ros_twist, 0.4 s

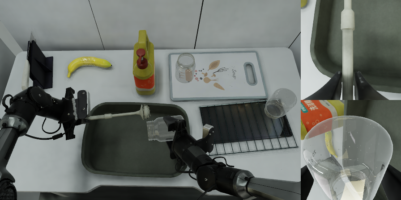R 267 -11 137, 71 48 -51, -55 -8 -83, 76. L 300 249 146, 19 -34 -92, -98 -13 -15, 15. Camera -5 0 869, 46 6 -89, 3 -100 -5

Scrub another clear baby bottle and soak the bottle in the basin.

right_twist: {linear: {x: -0.001, y: 0.001, z: 0.002}, angular: {x: 0.00, y: -0.01, z: 0.01}}
right_gripper: {position: 0.055}
left_twist: {linear: {x: -0.032, y: -0.040, z: -0.008}, angular: {x: 0.00, y: 0.00, z: 0.00}}
left_gripper: {position: 0.000}
